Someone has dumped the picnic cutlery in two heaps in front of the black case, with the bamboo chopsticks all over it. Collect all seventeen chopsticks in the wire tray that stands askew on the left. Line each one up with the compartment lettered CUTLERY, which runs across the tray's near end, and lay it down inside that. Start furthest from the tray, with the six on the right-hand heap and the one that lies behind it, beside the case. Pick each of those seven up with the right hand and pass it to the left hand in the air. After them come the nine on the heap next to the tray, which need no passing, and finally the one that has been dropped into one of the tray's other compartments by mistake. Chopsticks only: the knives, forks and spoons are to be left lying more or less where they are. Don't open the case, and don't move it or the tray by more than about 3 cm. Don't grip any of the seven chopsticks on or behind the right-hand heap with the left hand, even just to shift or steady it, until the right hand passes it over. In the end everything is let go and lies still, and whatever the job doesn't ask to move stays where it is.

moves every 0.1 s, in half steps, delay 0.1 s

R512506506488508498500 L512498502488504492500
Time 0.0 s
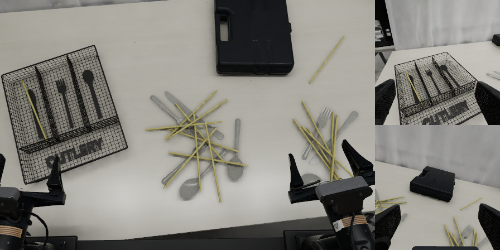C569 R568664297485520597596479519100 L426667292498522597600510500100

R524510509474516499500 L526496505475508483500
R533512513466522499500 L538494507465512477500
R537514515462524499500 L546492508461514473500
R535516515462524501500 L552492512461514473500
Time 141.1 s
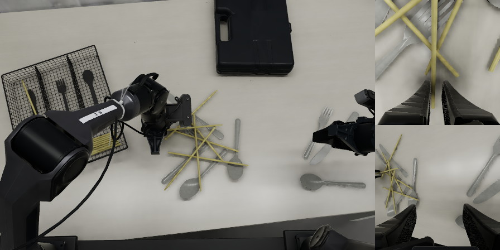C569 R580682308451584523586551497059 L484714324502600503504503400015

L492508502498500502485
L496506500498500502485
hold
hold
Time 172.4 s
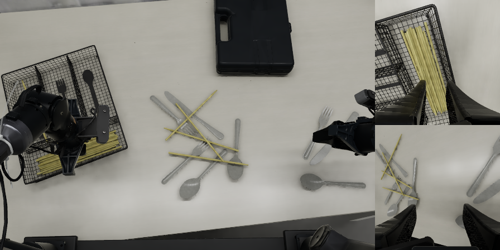C569 R580682308451584523586551497059 L443692307501600505504505400025

L579494513500530496500
L581494513500530496500
L585494513502532496500
L578494511500530498500
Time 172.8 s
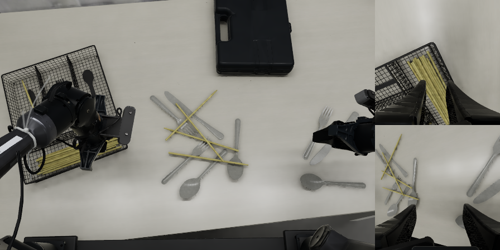C569 R580682308451584523586551497059 L456692309503600505487506401025

L581494513500532498500
L585494515502532498500
L577494513502530498500
L578494511502532498500
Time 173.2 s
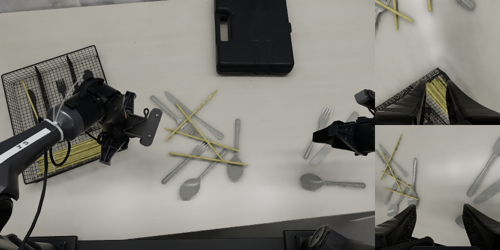C569 R580682308451584523586551497059 L469692312505600506469507405025

L583494513500534498500
L576494511500530498500
L578492511502532498500
L582492511502532498500
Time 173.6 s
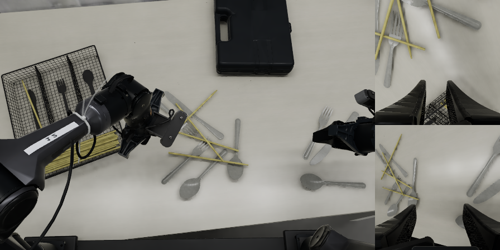C569 R580682308451584523586551497059 L481692315506600507453509412025

L578492509502530500500
L580494509502532500500
L580494511502534500500
L572492511502532500500
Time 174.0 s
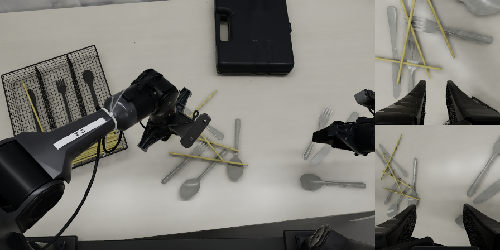C569 R580682308451584523586551497059 L494692318508599508438511422025

L564492508502528500500
L554492506502524502500
L548492504502520502500
L538494503500518502500
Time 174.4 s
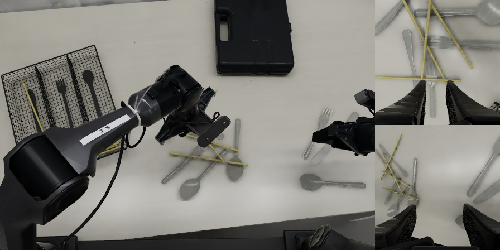C569 R580682308451584523586551497059 L504692320509599508427512432025

L530494503500514500500
L524492501500512500500
L522492501500510500500
L518492497500508500500
